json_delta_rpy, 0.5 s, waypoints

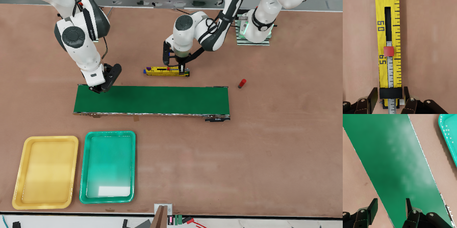R 440 -283 163, 0 0 -100, 90 -43 0, 50. L 274 78 44, 0 2 -100, -100 1 0, 47. Camera 865 19 1036, -32 1 -95, -1 100 1

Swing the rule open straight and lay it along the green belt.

{"right": {"position": {"x": -0.1, "y": -0.1, "z": 0.2}}, "left": {"position": {"x": -0.1, "y": 1.5, "z": 2.2}, "rotation": {"roll": 0.0, "pitch": -0.1, "yaw": 0.2}}}
